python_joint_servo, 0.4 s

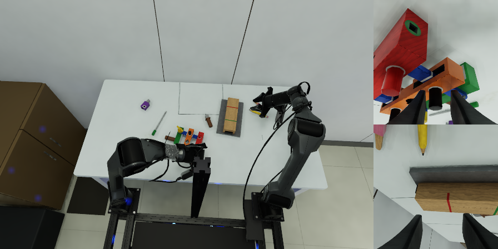R joints -14 117 -86 46 59 69, 460 -288 113, 31 54 -78, -93 33 -14, 41. L joints -68 107 -62 37 59 59, 213 52 75, 45 24 -86, -47 88 1, 25. Camera -179 21 1016, 49 3 -87, 4 -100 -1
right.servo_j([-0.251, 2.044, -1.494, 0.798, 1.023, 1.201])
right.gripper.move(0.041)
left.servo_j([-1.183, 1.875, -1.075, 0.654, 1.034, 1.038])
left.gripper.move(0.025)

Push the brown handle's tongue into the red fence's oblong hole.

right.servo_j([-0.179, 2.055, -1.547, 0.697, 1.059, 1.060])
right.gripper.move(0.042)
left.servo_j([-1.207, 1.663, -0.912, 0.696, 1.046, 1.104])
left.gripper.move(0.026)
